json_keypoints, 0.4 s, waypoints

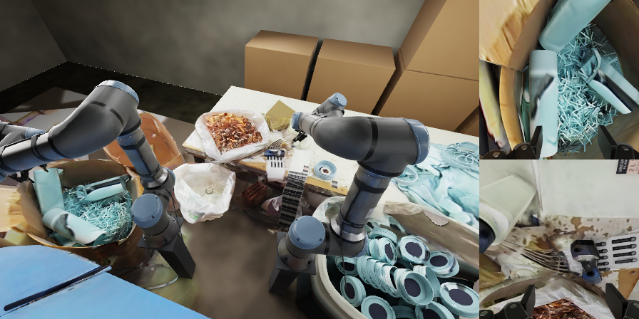R 581 -291 153, 17 44 -88, -98 20 -9, 77. L 90 854 202, 5 17 -98, 97 -26 1, 62. Camera -351 -112 952, 66 10 -74, 15 -99 0
{"right": {"points": [560.6, -343.8, 259.2, 628.3, -301.0, 157.5, 533.5, -281.8, 148.8]}, "left": {"points": [83.5, 833.6, 319.7, 129.4, 843.0, 201.8, 49.9, 864.3, 201.3]}}

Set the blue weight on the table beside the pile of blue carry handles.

{"right": {"points": [565.6, -223.5, 195.1, 609.2, -194.5, 76.6, 513.2, -211.8, 77.2]}, "left": {"points": [83.7, 833.6, 319.9, 129.3, 843.1, 201.9, 50.0, 864.3, 201.5]}}
